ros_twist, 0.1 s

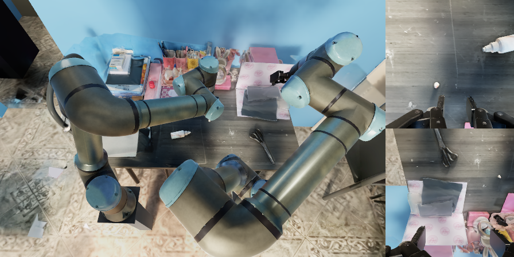R 377 -369 411, 47 0 -88, 2 100 1, 88. L 460 -80 126, 5 0 -100, 0 100 0, 34. Camera -184 -14 996, 51 -1 -86, 2 -100 2

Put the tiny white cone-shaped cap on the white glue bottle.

right_twist: {linear: {x: 0.000, y: 0.000, z: 0.000}, angular: {x: 0.00, y: 0.00, z: 0.00}}
right_gripper: {position: 0.088}
left_twist: {linear: {x: 0.022, y: -0.100, z: -0.136}, angular: {x: 0.04, y: 0.13, z: 0.00}}
left_gripper: {position: 0.028}
